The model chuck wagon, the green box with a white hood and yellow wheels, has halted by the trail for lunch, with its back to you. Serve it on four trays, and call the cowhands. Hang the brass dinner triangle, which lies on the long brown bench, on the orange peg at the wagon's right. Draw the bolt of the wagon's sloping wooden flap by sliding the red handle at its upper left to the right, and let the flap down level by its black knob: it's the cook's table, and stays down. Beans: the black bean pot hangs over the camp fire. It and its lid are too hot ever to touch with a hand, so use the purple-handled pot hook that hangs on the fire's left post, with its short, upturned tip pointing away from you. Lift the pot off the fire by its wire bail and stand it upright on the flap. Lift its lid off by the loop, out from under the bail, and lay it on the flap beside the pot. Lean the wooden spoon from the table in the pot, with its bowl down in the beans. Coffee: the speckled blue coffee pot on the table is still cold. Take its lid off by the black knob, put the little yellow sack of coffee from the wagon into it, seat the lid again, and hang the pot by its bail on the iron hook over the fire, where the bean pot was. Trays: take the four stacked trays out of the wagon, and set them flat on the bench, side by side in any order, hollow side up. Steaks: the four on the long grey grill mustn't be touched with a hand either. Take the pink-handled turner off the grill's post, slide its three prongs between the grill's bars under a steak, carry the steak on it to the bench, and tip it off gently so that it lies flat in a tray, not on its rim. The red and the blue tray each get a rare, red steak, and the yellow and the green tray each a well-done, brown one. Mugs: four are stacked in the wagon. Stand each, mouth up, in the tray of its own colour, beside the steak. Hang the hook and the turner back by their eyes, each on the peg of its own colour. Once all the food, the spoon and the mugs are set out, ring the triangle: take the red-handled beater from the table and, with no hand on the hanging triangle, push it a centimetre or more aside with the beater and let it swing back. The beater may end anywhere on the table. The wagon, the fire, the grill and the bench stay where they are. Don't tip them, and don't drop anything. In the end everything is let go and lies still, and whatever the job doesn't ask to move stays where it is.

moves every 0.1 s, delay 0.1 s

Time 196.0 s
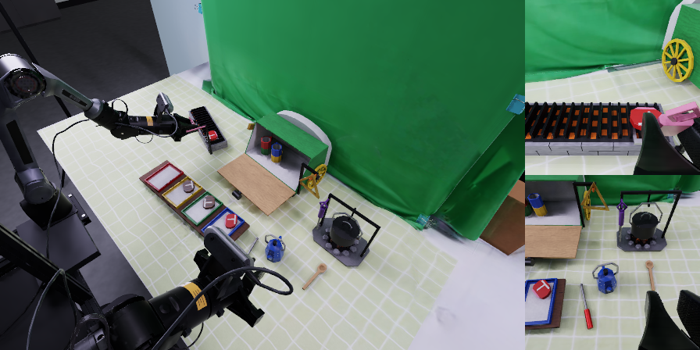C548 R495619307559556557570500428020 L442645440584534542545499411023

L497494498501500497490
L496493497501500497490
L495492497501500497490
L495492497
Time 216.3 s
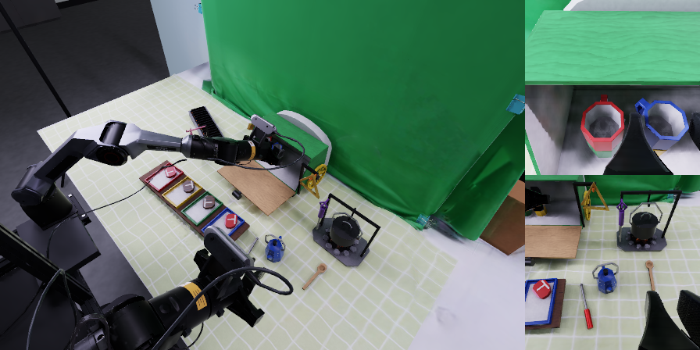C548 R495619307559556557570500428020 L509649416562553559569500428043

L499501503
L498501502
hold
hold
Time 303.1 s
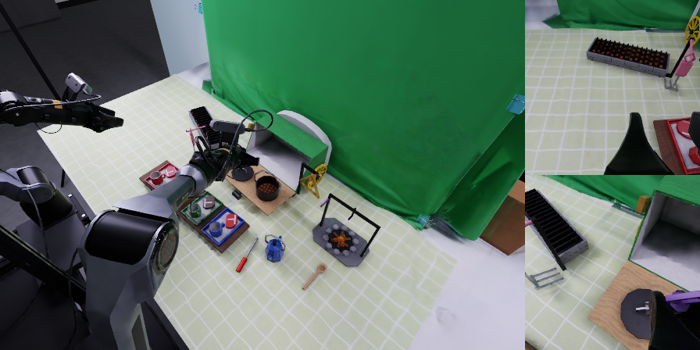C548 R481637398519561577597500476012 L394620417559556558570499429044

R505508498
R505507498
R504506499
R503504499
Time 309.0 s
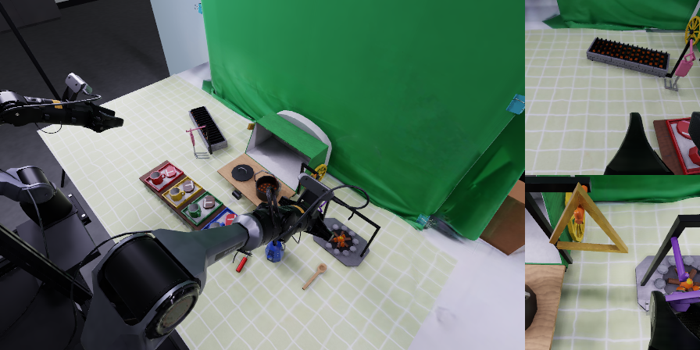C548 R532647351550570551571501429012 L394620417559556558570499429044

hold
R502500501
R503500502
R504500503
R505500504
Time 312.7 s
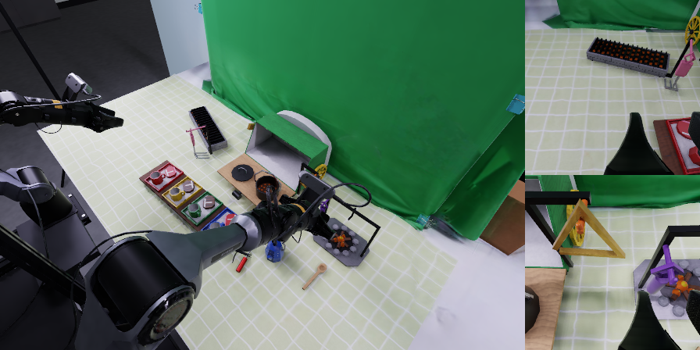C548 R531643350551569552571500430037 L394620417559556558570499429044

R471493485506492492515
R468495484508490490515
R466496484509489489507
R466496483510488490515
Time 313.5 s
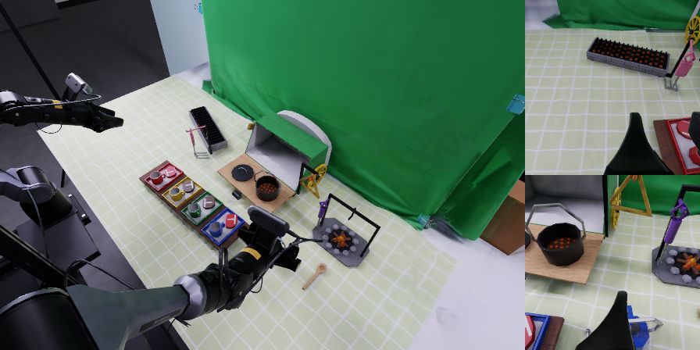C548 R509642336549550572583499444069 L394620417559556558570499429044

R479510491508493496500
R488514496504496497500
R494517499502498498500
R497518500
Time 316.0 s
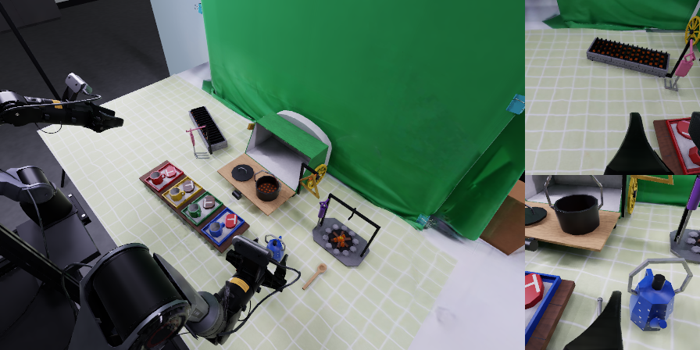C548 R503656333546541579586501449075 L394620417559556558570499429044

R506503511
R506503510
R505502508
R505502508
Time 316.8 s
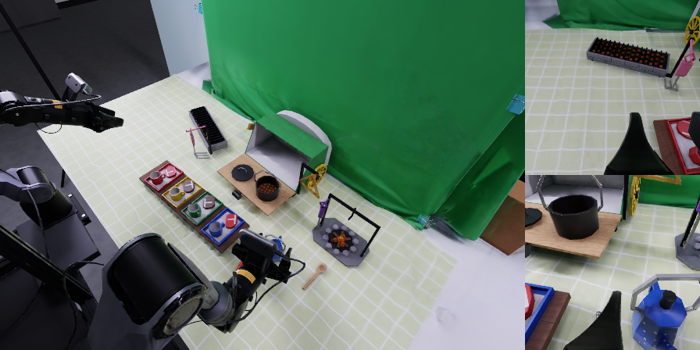C548 R506658338546541579586500450075 L394620417559556558570499429044

R502500503
R502499503
R502499503500499500487
R502499503500499500487
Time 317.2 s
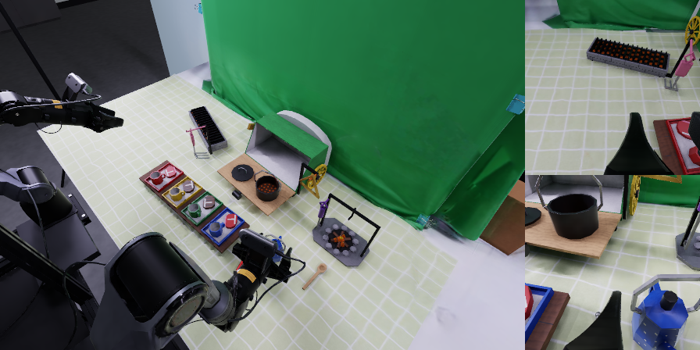C548 R506658339546541579586500450072 L394620417559556558570499429044

R501500502500500500493
hold
hold
hold
R500500500500500500485
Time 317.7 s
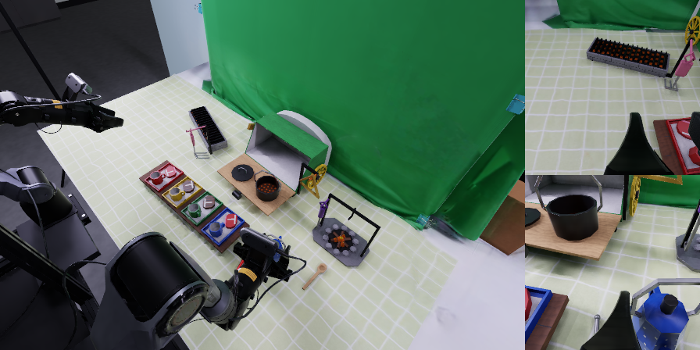C548 R506658339546541579587500450063 L394620417559556558570499429044

R500499500501500500485
R500499500501500500491
R500500500500500500491
R500500500500500500491
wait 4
R501484500
R502468499
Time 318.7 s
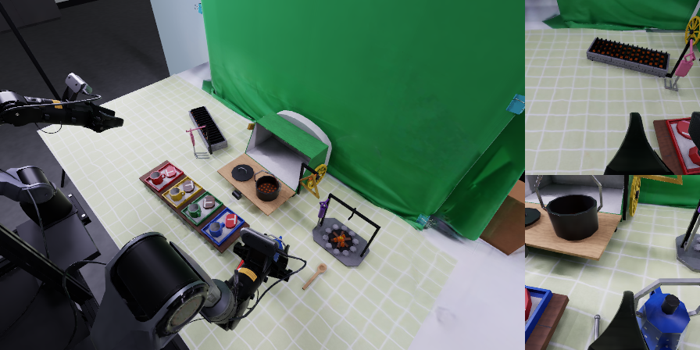C548 R506658339546541579587500450057 L394620417559556558570499429044

R512464499
R523466498501501499490
R534478496
R540486495
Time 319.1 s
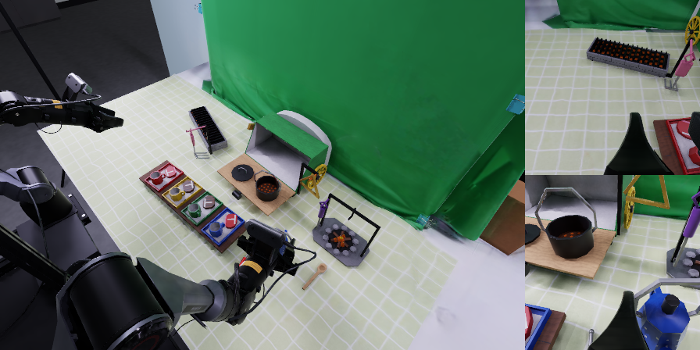C548 R511649339546542579586500450057 L394620417559556558570499429044

R534491496501501498490
R535495497
R538497496
R535496496501501500490
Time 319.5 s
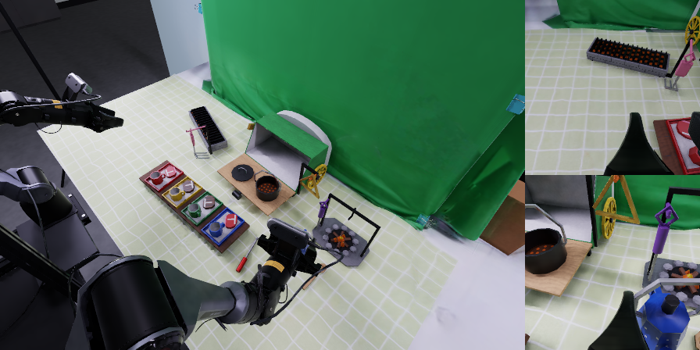C548 R523647338547541578586500449057 L394620417559556558570499429044

R535496496501501500490
R537496496500502499490
R535496496
R532496499
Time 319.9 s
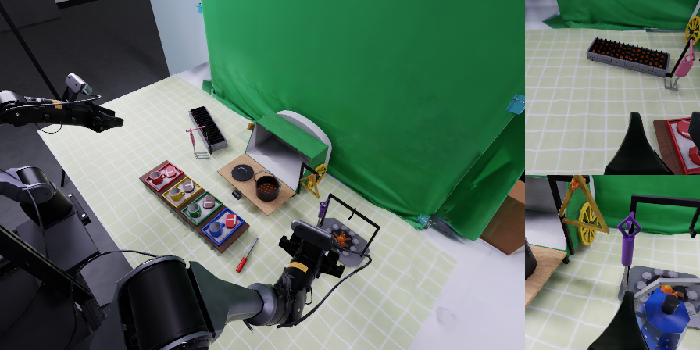C548 R534647337548540578585500448057 L394620417559556558570499429044

R528496502
R524496504
R518496502
R513496504
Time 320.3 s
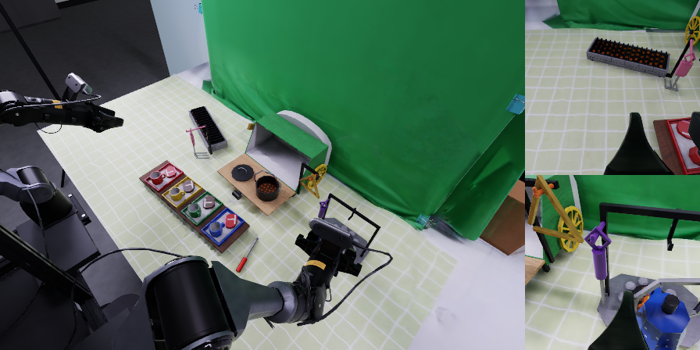C548 R543647338548541578585500448057 L394620417559556558570499429044

R510496506
R508496507
R507496508
R506495509
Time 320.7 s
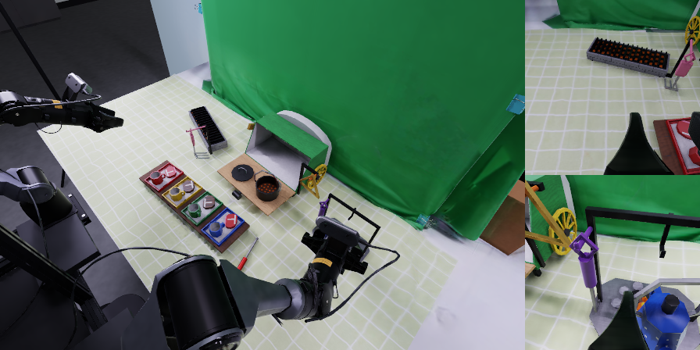C548 R546647339548541577585499447057 L394620417559556558570499429044

R506495509
R505494509
R504494506
R503494503
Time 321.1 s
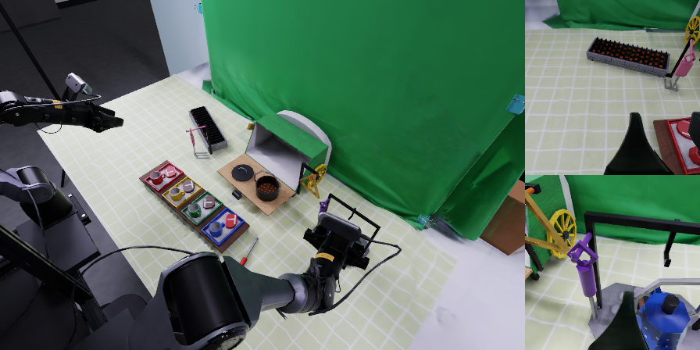C548 R547648342548541577585499447057 L394620417559556558570499429044

R502495502
R502495501
R502495501
R502494501
R502494501
R501495501
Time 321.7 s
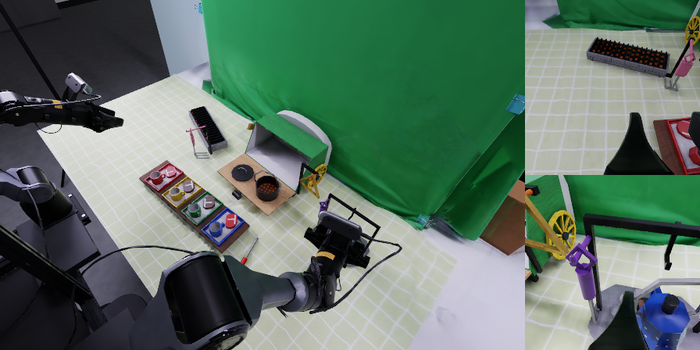C548 R548647342548541577585499447057 L394620417559556558570499429044

R500496501
R500497500
R500497500
R500498500
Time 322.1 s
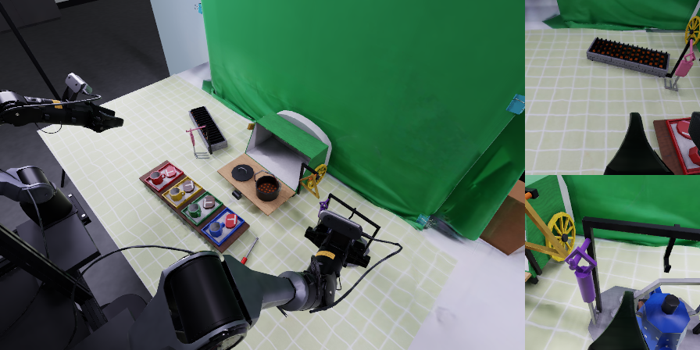C548 R548647342549541577585499447057 L394620417559556558570499429044

hold
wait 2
R503500504
R505500508
R507500512
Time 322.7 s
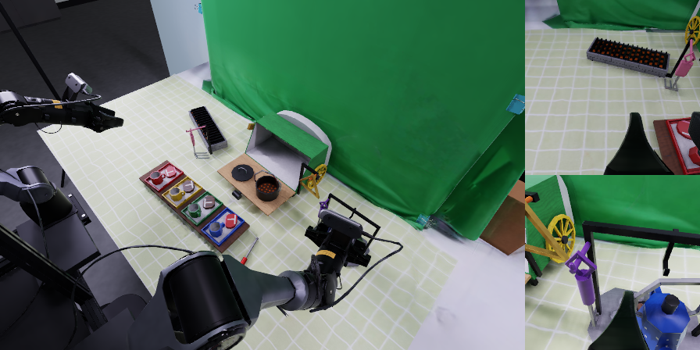C548 R549646343549540577585499447057 L394620417559556558570499429044

R507503513
R507506511
R506507509
R505507507
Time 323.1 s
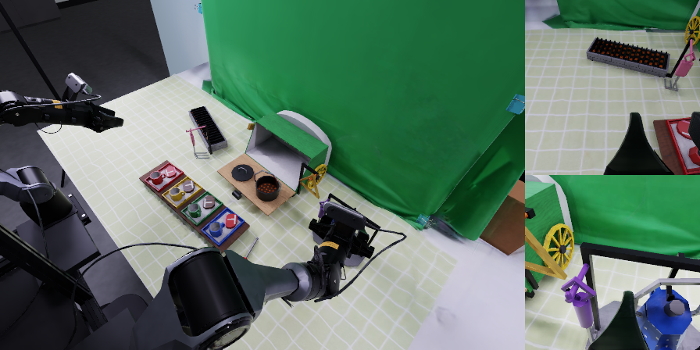C548 R551645347549539577585498447057 L394620417559556558570499429044

R502506505
R501505504
R500506502
R500509502
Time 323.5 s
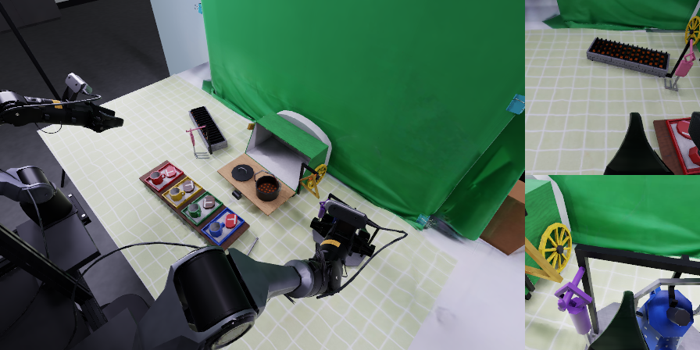C548 R552646348549540577584499447057 L394620417559556558570499429044

R500511502
R499512502
R498509502
R498506502
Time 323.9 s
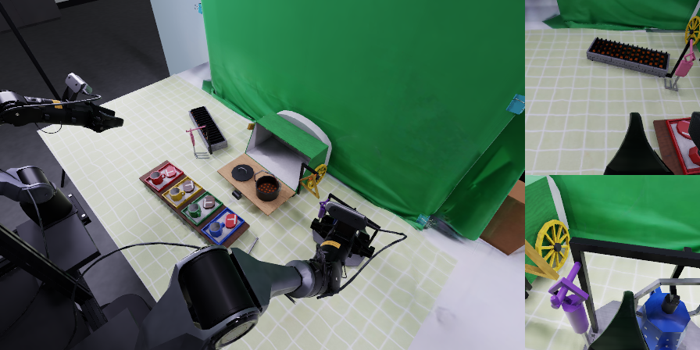C548 R552648348550541577584499446057 L394620417559556558570499429044

R498506501
R498506501
R498506501
R498506501
R498505500
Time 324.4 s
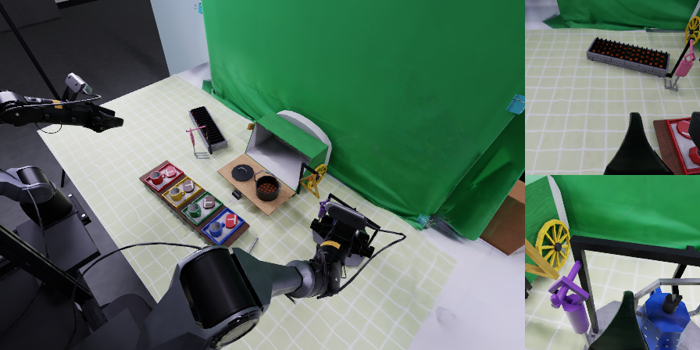C548 R552648348550540577584499446057 L394620417559556558570499429044

R498503500
R499502500
hold
hold
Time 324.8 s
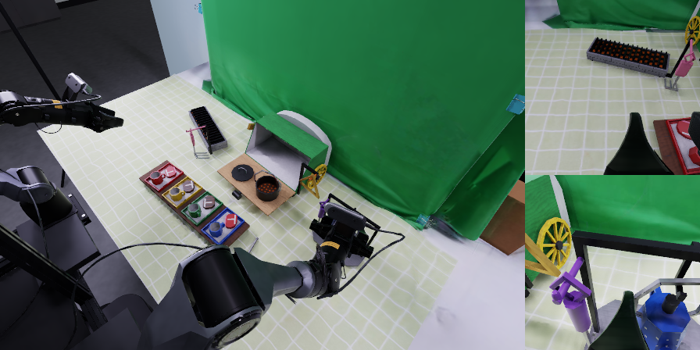C548 R552649348549540577585499447057 L394620417559556558570499429044

hold
hold
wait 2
R500500500501500500516
R500500500501500500516
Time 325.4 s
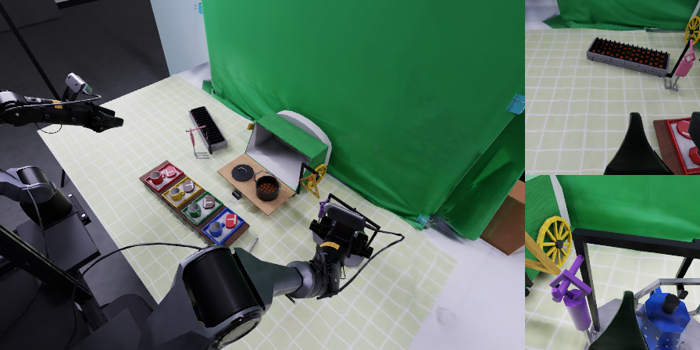C548 R552649348549540577585499447059 L394620417559556558570499429044

R500500500501500500510
R500502499
R500503499
R500503499
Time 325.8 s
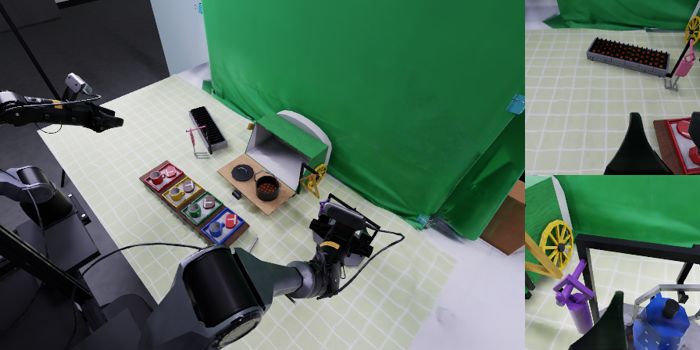C548 R552648349549539578585500447071 L394620417559556558570499429044

R499502499
hold
R494500490
R490499481
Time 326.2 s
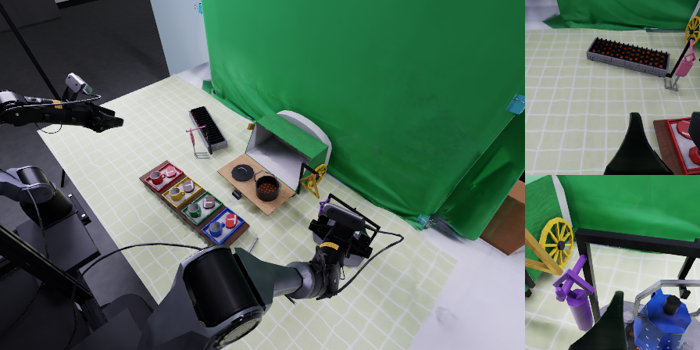C548 R551649348548540578585500447071 L394620417559556558570500429044

R487496473
R487492470500501499500
R483496469499503500493
R478503468499504501493
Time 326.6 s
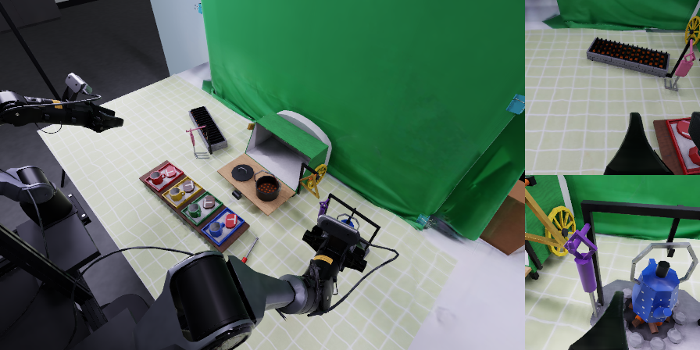C548 R546650340549541577584502446070 L394620417559556558570500429044

R483503477499504500500
R484506477499506501486
R482509476498507502486
R479512474497508503493
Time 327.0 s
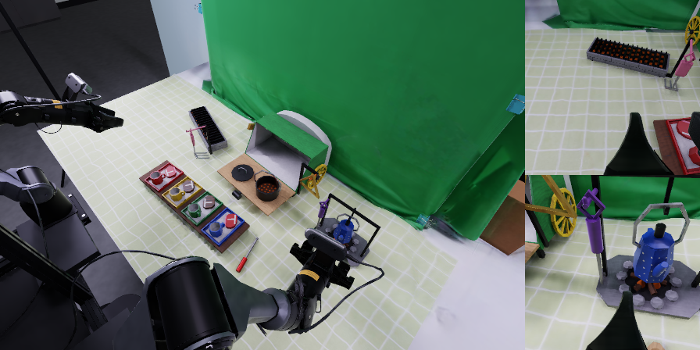C548 R538653332551545574582503442055 L394620417559556558570500429044

R478514472496508503487
R478514473495508503487
R479512476496507502493
R486507484497505501500
